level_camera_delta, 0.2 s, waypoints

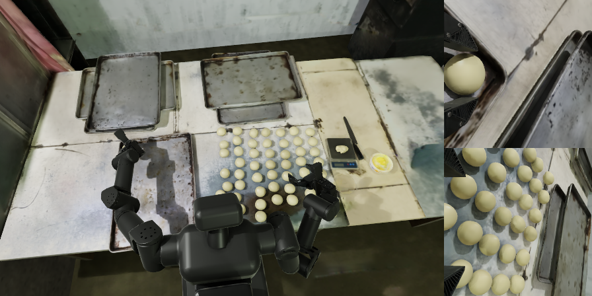R 376 1208 538, -38 57 73, 88 0 47, 108. L -601 1312 735, -51 72 46, 68 1 74, 66. Camera 1347, -1 88 48, 100 1 0

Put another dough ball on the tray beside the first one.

L522470498501502500501
